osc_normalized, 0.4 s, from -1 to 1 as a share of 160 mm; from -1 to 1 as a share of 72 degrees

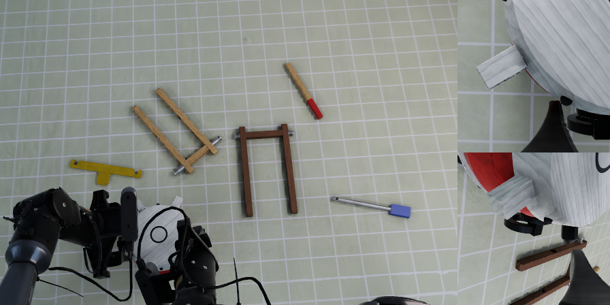R 219 85 137, 69 0 -72, 70 23 67, 20. L 233 217 80, 1 -34 -94, -100 -5 0, 55. Camera -5 42 1074, 37 -2 -93, -4 -100 0

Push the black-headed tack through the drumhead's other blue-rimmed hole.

[-0.018, -0.368, 0.028, 0.009, 0.154, -0.053, 0.62, 0.021, 0.022, 0.288, -0.003, -0.057, 0.030, -0.12]
